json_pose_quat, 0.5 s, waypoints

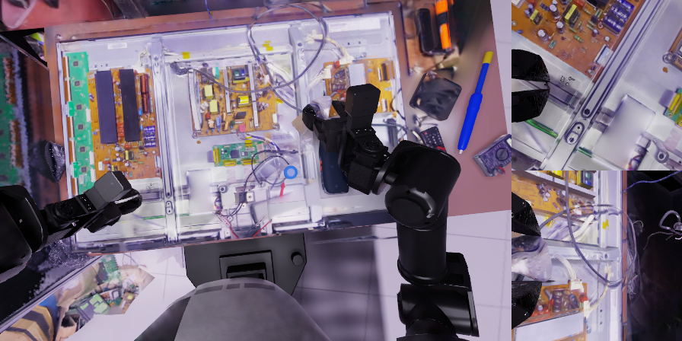R 436 -259 113, 67 4 -74, 5 -100 -1, 59. L 255 251 57, 12 -21 -97, -87 -50 0, 8. Camera 273 -61 760, 2 -2 -100, -11 -99 2
{"right": {"position": [0.436, -0.259, 0.113], "rotation": [0.013, -0.933, -0.022, -0.360], "gripper": 0.059}, "left": {"position": [0.255, 0.251, 0.057], "rotation": [0.062, 0.860, -0.496, 0.104], "gripper": 0.008}}

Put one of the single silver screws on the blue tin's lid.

{"right": {"position": [0.453, -0.428, 0.113], "rotation": [-0.014, -0.931, 0.044, -0.361], "gripper": 0.018}, "left": {"position": [0.257, 0.241, 0.064], "rotation": [0.064, 0.848, -0.517, 0.101], "gripper": 0.000}}
